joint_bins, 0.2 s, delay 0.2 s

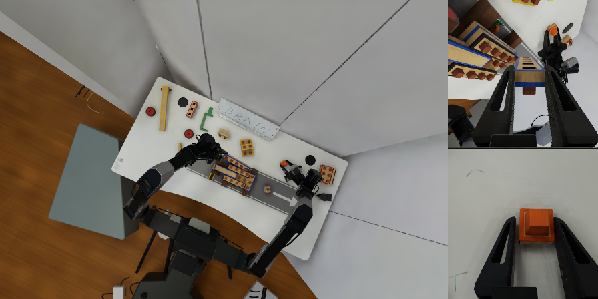R joints -9 149 -94 -3 55 -52, 532 -287 15, 43 75 -50, 87 -50 1, 40. L joints -26 124 -93 17 -25 -92, 428 41 166, 27 -65 -71, 76 -31 58, 31. Camera 330 -4 1430, 10 4 -99, 41 -91 0

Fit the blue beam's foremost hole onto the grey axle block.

123 117 130 145 131 119 102 128 128 128 128 128 128 0
